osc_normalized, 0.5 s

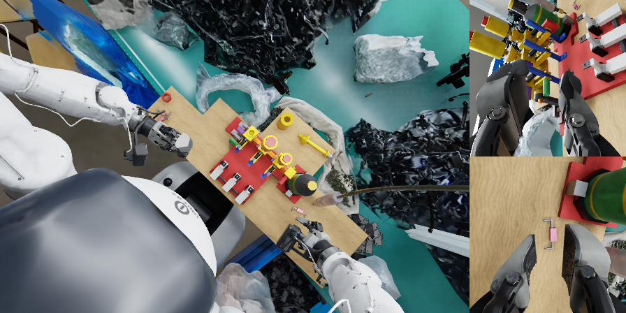R 276 -279 183, 10 53 -84, 95 21 25, 22. L 199 130 240, 20 -97 -15, -57 1 -82, 24. Camera 241 -31 985, 6 6 -100, 69 -73 0

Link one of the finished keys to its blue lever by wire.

[0.002, -0.216, -0.335, -0.434, -0.150, -0.071, 0.63, 0.001, 0.002, 0.002, 0.000, 0.000, 0.000, 0.58]
